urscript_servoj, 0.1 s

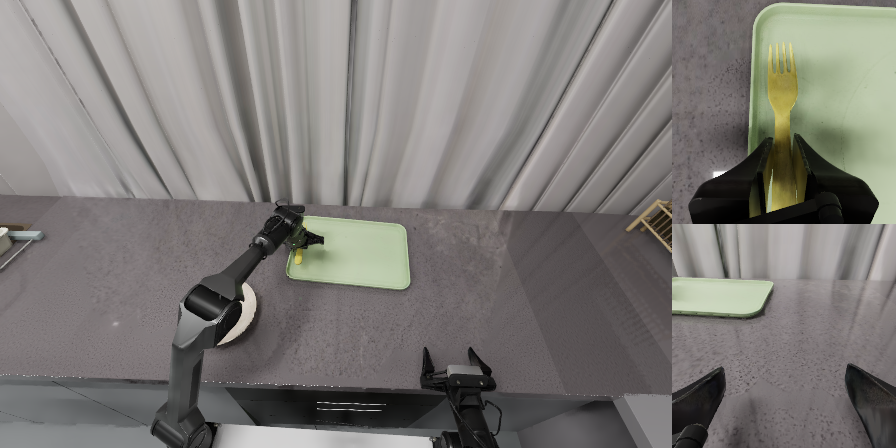R joints 3 -2 3 0 16 -1, 183 -287 52, 97 3 -23, 4 -100 2, 100. L joints -23 121 -113 9 62 -24, 488 107 53, 43 -4 -90, -4 -100 2, 15. Camera -103 -18 787, 68 2 -73, 5 -100 2
servoj([0.0596, -0.0405, 0.0477, 0.0085, 0.2807, -0.0096]) # right
rq_move(0) # right
servoj([-0.3972, 2.1032, -1.9685, 0.1488, 1.0825, -0.4240]) # left
rq_move(217) # left

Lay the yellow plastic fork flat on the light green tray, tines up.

servoj([-0.4023, 2.0759, -2.0036, 0.1444, 1.0949, -0.4282]) # left
rq_move(255) # left
